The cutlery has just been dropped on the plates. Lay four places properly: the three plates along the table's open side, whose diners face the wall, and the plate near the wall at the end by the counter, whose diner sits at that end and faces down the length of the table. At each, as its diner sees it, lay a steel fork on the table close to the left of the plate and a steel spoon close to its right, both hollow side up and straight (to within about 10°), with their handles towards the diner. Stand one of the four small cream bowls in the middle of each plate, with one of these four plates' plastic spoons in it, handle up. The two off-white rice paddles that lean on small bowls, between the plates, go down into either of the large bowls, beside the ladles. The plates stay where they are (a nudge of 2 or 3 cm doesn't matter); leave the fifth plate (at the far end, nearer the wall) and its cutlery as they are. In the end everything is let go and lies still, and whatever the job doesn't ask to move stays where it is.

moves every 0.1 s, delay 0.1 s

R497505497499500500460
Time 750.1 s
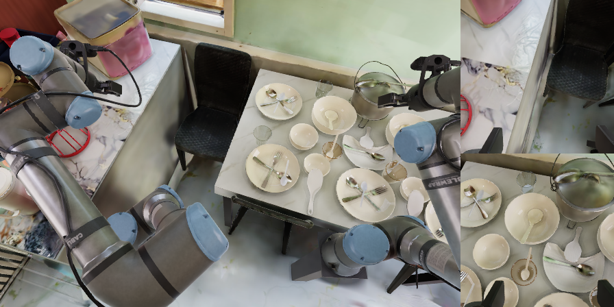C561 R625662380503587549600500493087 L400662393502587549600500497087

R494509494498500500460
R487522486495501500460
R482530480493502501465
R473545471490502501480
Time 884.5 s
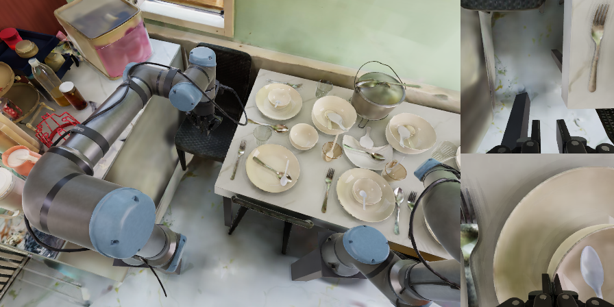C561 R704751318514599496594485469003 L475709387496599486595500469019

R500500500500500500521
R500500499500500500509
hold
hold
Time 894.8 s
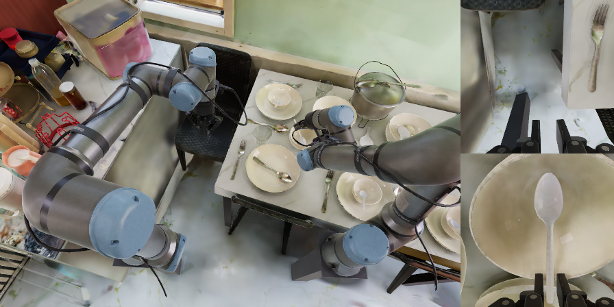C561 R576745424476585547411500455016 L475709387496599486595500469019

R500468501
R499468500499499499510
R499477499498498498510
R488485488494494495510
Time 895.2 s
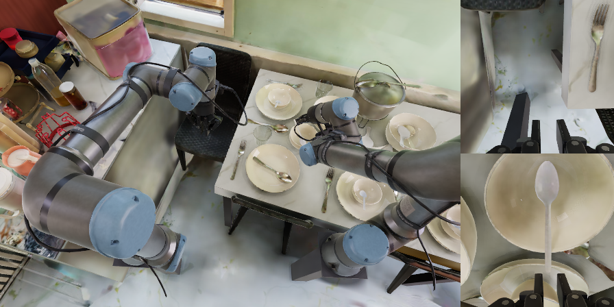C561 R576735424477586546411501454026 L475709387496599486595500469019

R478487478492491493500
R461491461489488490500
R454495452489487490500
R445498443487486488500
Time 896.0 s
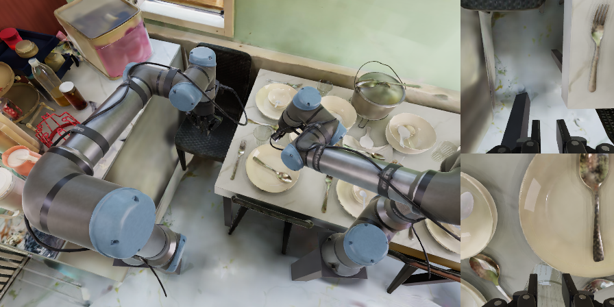C561 R545732392492599512431503428026 L475709387496599486595500469019

R472509458489489491500
R487509473493492494500
R492507482496495496500
R498504493498498498500
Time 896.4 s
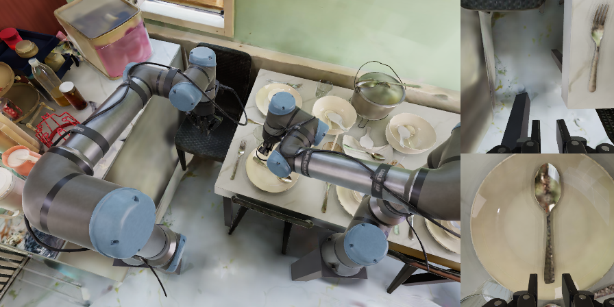C561 R537735380499600501439500421026 L475709387496599486595500469019

R500502497
hold
hold
hold
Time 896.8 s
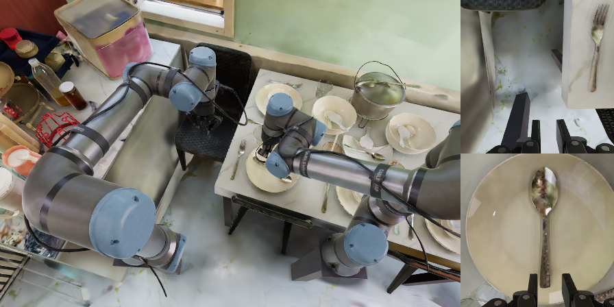C561 R537736379501600500440500420026 L475709387496599486595500469019

hold
R500505500
R500510500
R501525500
R501535500
R502548500
R501551500
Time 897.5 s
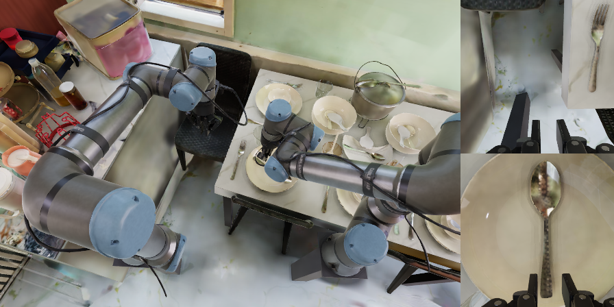C561 R537746380500600500440500420026 L475709387496599486595500469019

R501545500
R501535500
R501522500
R501516500
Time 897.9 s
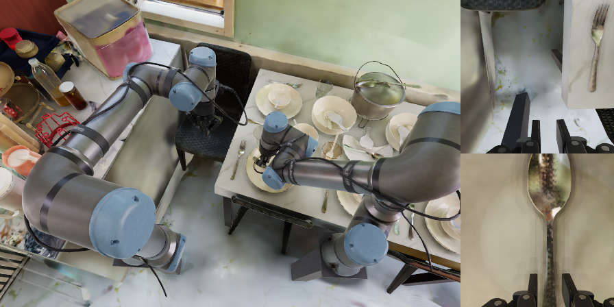C561 R537760380500600500440500420026 L475709387496599486595500469019

R500507500500500500474
R500503500500500500474
R500500499500500500475
R501500499500500500490
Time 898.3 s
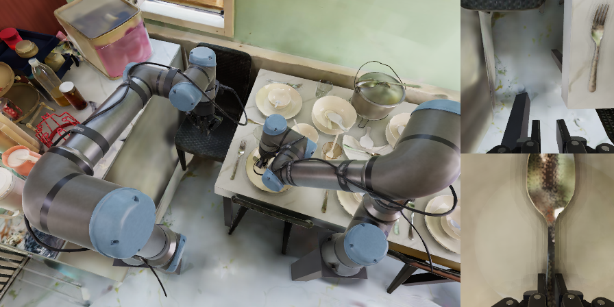C561 R537762380500600500440500420011 L475709387496599486595500469019

R501500499500500500490
R500500500500500500490
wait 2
R500497500
R500494500
R500490500
R500488500
R500483500
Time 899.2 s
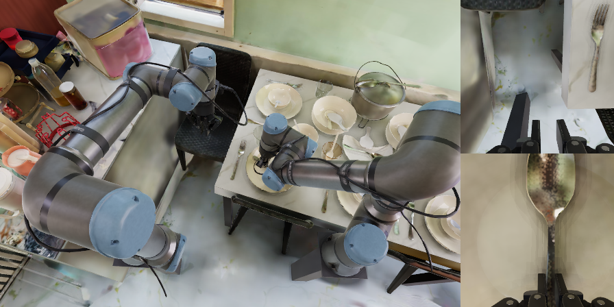C561 R538759379501600500440500420011 L475709387496599486595500469019

R499479500
R499467500
R499459500
R499457500
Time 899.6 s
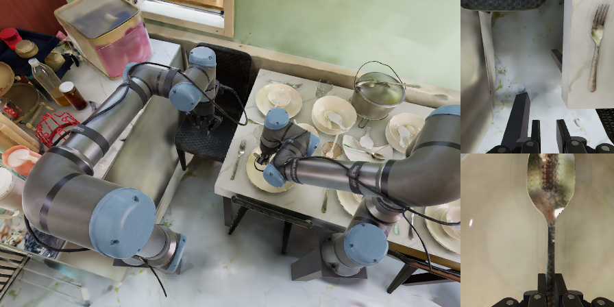C561 R538749379501600499440500420011 L475709387496599486595500469019

R499462500
R499474500
R499483500
R500494500
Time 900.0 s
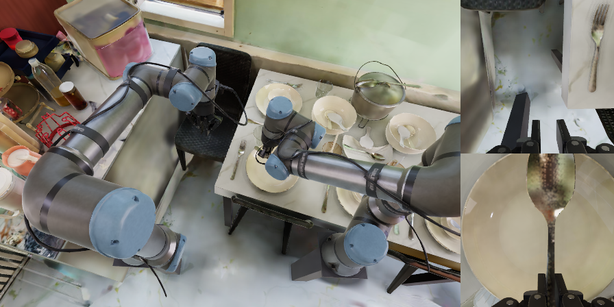C561 R538739380501600500440500420011 L475709387496599486595500469019

R500497500
hold
hold
R503499498500497501490
R506499496500493500490
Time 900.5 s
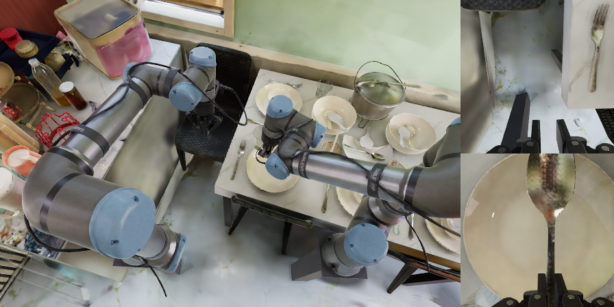C561 R538738379500600500440500420011 L475709387496599486595500469019

R515499491500484500490
R521500488501477499490
R531500481501465499490
R536500479501459499490
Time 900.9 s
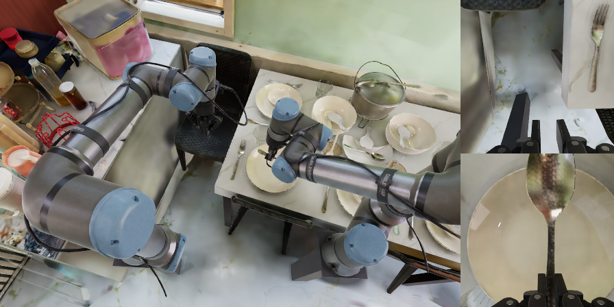C561 R544738375501600500463501407011 L475709387496599486595500469019

R541500475500453499490
R543500475500453499490
R543500473500452499490
R543500474500452499490
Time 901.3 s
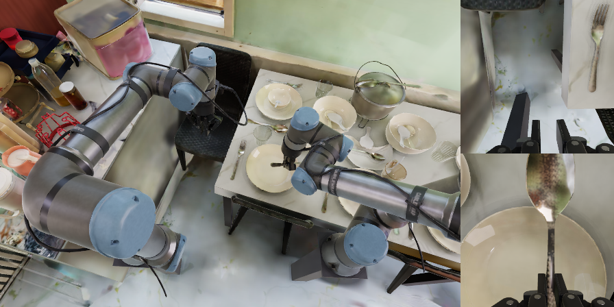C561 R559738366502600501522501402011 L475709387496599486595500469019

R543502474500452499490
R543504475500452499490
R535511479500454499490
R527517483500455499490
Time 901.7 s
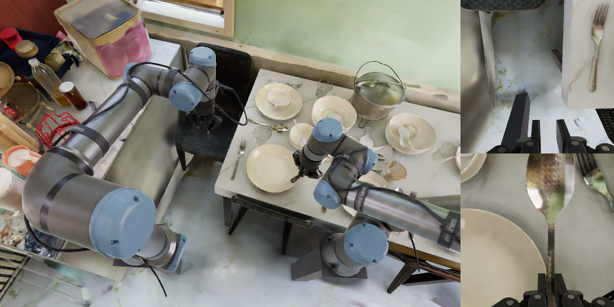C561 R574739356502600502573500432011 L475709387496599486595500469019

R515520490500463499490
R509519495500470500490
R502517499500483500490
R502517499500490500490
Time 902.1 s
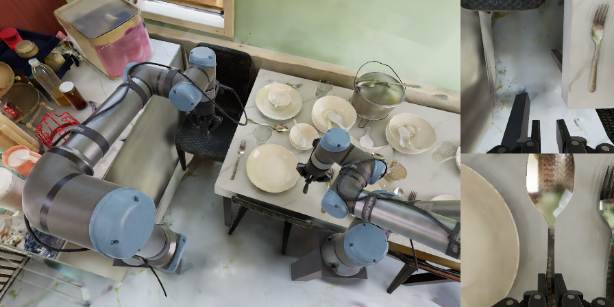C561 R578746354501600503594500466011 L475709387496599486595500469019

R500525499500497500490
R501535500
R500538500
R501533500
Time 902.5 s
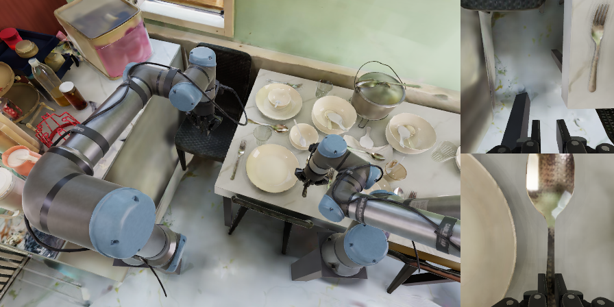C561 R578757354501600503595500468011 L475709387496599486595500469019

R500522499
R501516499
R500507499500500500514
R500503500500500500509
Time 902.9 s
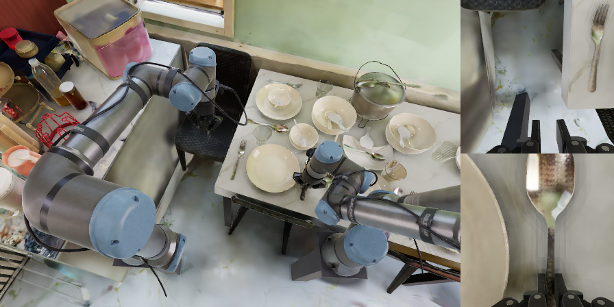C561 R578763354501600503595500468011 L475709387496599486595500469019

R500500500500500500509
hold
hold
hold
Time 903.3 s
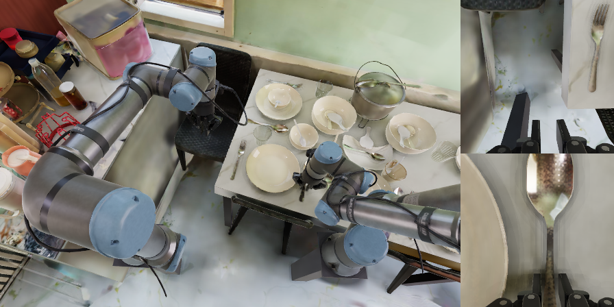C561 R578763354501600503595500468020 L475709387496599486595500469019

hold
R500495500
R500491500
R500477500500499500508
R500467500500498499508
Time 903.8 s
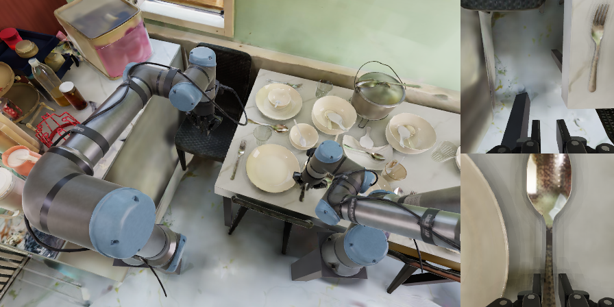C561 R578760353501600503595500469020 L475709387496599486595500469019

R498452505500495498508
R497446510499493497500
R493449525499491497500
R491458537499491496500
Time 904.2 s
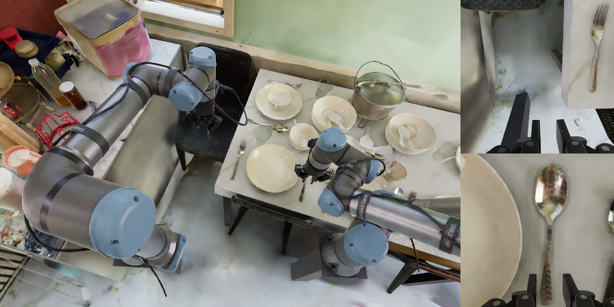C561 R577742357504600502597497476028 L475709387496599486595500469019

R487474555499490496500
R484482565499490496500
R482488572498490496500
R481488573499490496500
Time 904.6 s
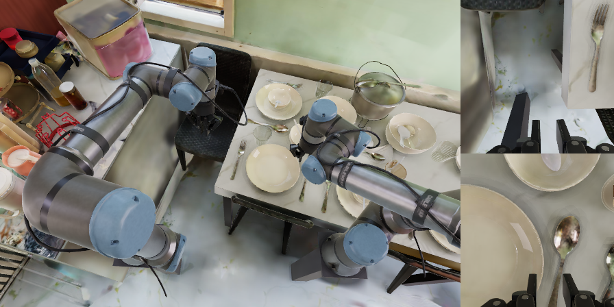C561 R572734379508600501599492488028 L475709387496599486595500469019

R483489569498491495500
R484491565499491496500
R487492553499493496500
R489494543499494498500
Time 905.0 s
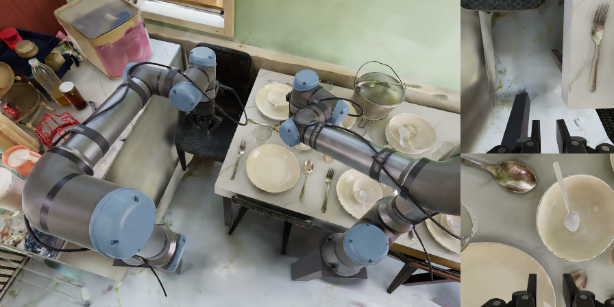C561 R566730402513599500599487500028 L475709387496599486595500469019

R494496527499497498500
R496498519
R499499507
R499499504
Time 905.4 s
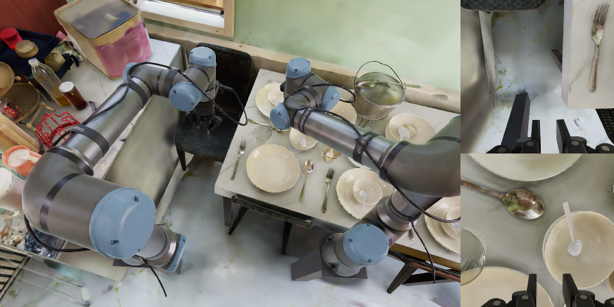C561 R564729410515599500599485502028 L475709387496599486595500469019

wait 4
R501505500
R501509501
R503522501
R504531502
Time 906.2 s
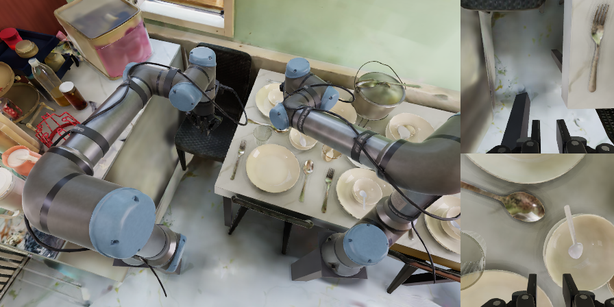C561 R565732411515599500599485502028 L475709387496599486595500469019

R507542501
R507546501
R507540500
R505532500
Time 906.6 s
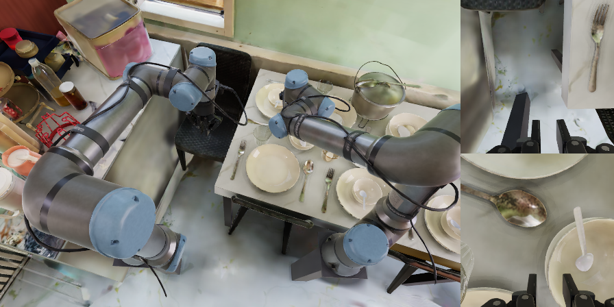C561 R567747411515599500599485502028 L475709387496599486595500469019

R504519500
R503514500
R502506500500499500472
R501503500500499500472
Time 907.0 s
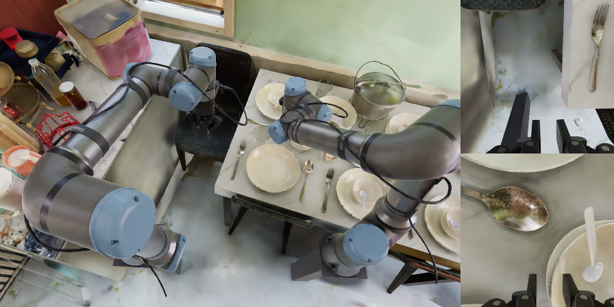C561 R568752411515599500599485503027 L475709387496599486595500469019

R501501500500499500473
R501501500500500500489
R501501500500500500495
R501501500500500500495
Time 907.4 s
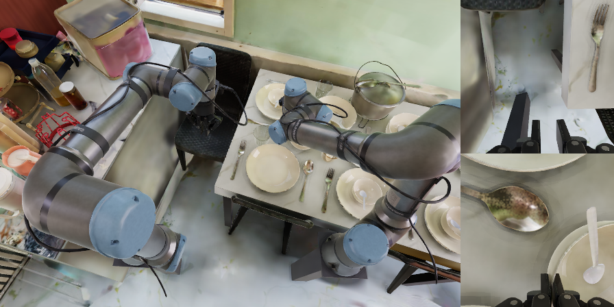C561 R568752411515599500599485503006 L475709387496599486595500469019

R501500500500500500495
R501495499
R501490499
R500477500
R499467501
R499452500
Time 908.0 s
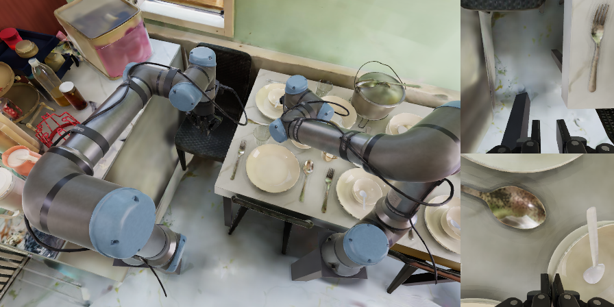C561 R568746411515599500599485503005 L475709387496599486595500469019

R499444499
R491450491
R482462483
R467481466
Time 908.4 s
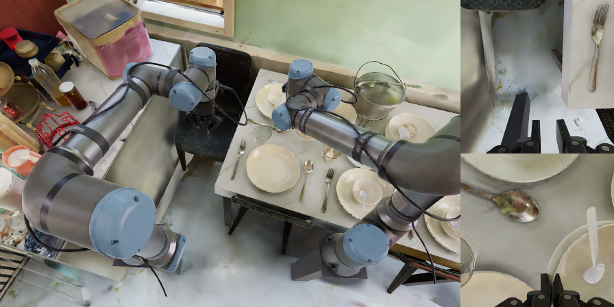C561 R565729408515599500599485503005 L475709387496599486595500469019

R457490456
R448499444
R445499441
R446500442
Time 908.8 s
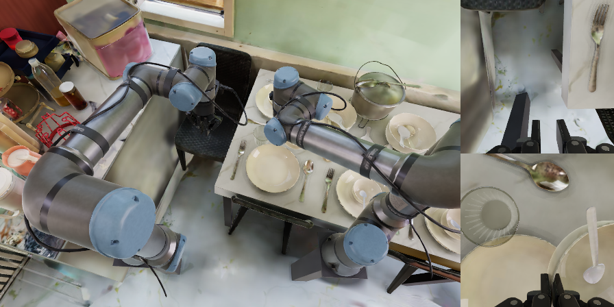C561 R548727391515599500599485503005 L475709387496599486595500469019

R449501446
R462510459
R472517469
R486519485
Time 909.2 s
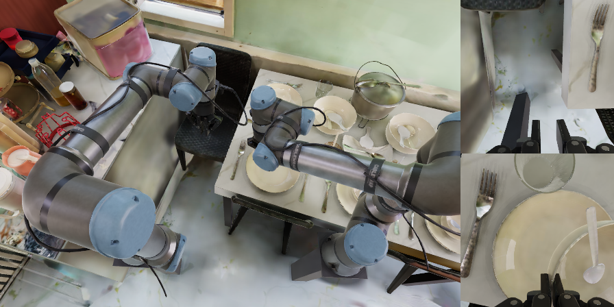C561 R533729376515599500599485503005 L475709387496599486595500469019

R493515492
R499508499
R500504499
hold
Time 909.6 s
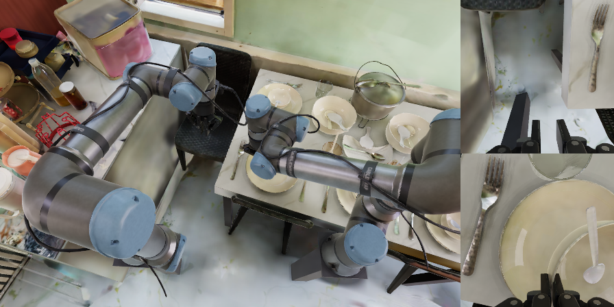C561 R531733374515599500599485503005 L475709387496599486595500469019

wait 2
R500506500
R500511500
R500525500
R500535500
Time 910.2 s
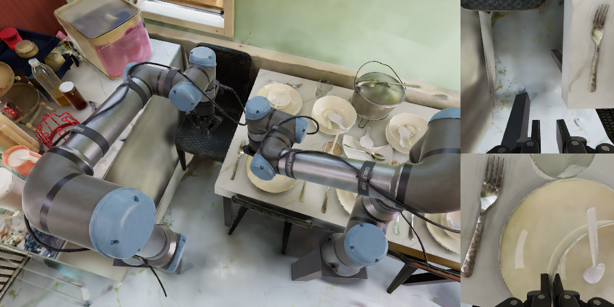C561 R531737374515599500599485503005 L475709387496599486595500469019

R500538500
R500533500
R500523500
R500516499
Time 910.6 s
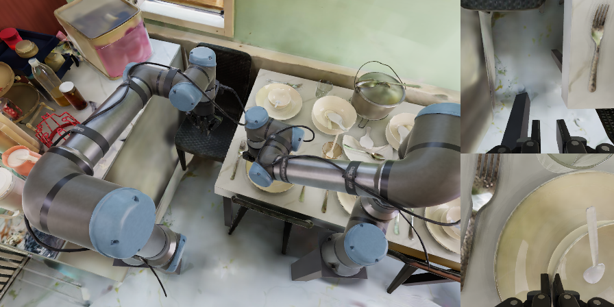C561 R531749374515599500599485503005 L475709387496599486595500469019

R500507500500500500519
R500503500500500500519
R500500500500500500519
R500500500500500500508
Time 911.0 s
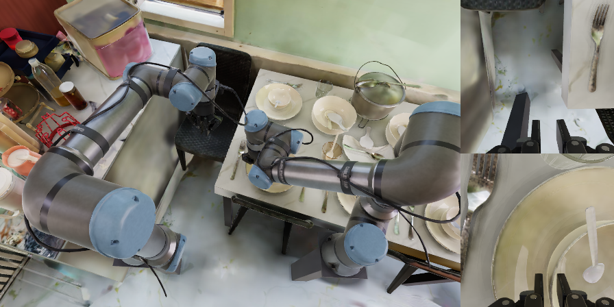C561 R531751374515599500599485503024 L475709387496599486595500469019

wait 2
R501494500
R501488500
R500471500500501500500
R499459501500502500500
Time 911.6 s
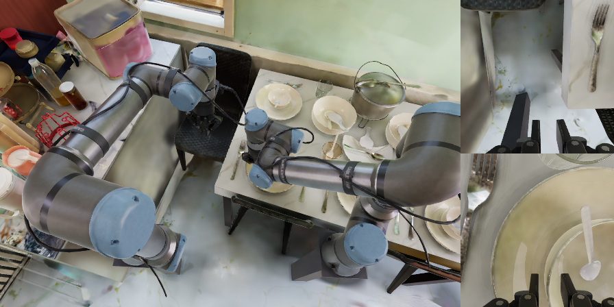C561 R531747374515599500599485503024 L475709387496599486595500469019

R509441504501506502540
R519433507501510503540
R539432514501513504540
R550438519501513504540
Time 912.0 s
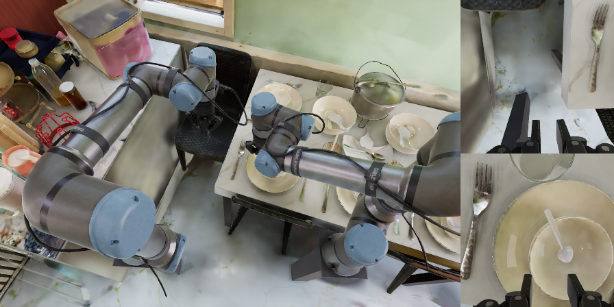C561 R537725376512599500599488493050 L475709387496599486595500469019

R561445522501512504538
R561445522501512504525
R562447522501512503514
R562446523501512503500
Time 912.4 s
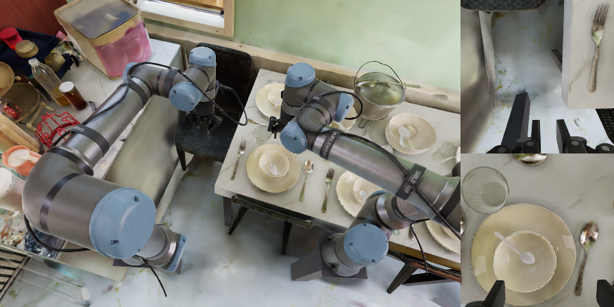C561 R559706383508600499597492478088 L475709387496599486595500469019

R562447523501512504500
R562446523501512504500
R561448521501512504500
R559449521501511503500
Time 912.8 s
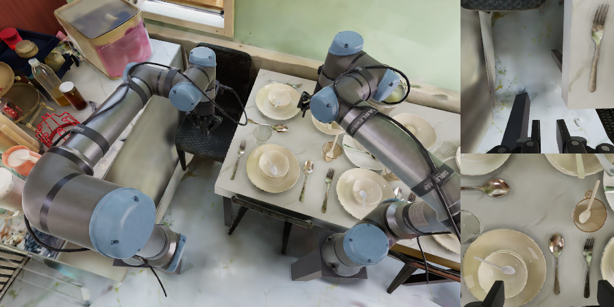C561 R581687391504600499593497463088 L475709387496599486595500469019

R550458518500509503500
R542465515500508502500
R527477509500505501500
R519484506500504501500
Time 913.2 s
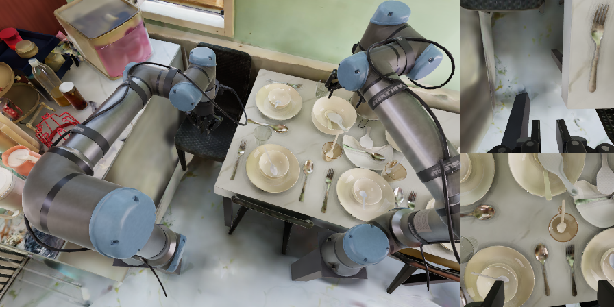C561 R597673396501600500589499454088 L475709387496599486595500469019

R507493503
R504497501
hold
hold
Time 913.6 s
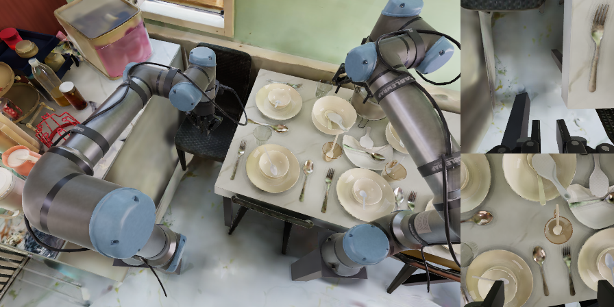C561 R599672397500600499588500453088 L475709387496599486595500469019

hold
hold
hold
hold
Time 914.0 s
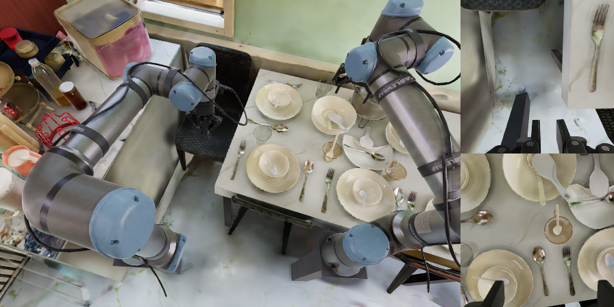C561 R599672397500600499588500453088 L475709387496599486595500469019

hold
hold
hold
hold
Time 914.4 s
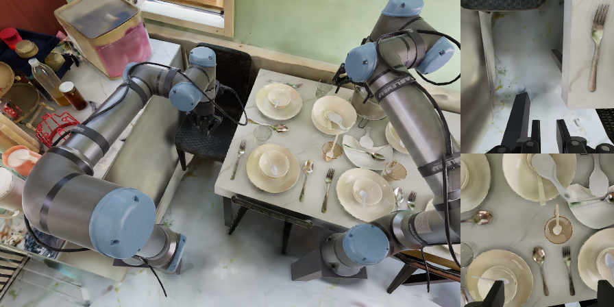C561 R599672397500600499588500453088 L475709387496599486595500469019

hold
hold
hold
hold
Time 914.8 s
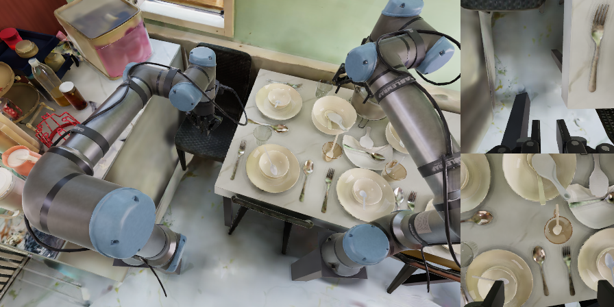C561 R599672397500600499588500453088 L475709387496599486595500469019

done
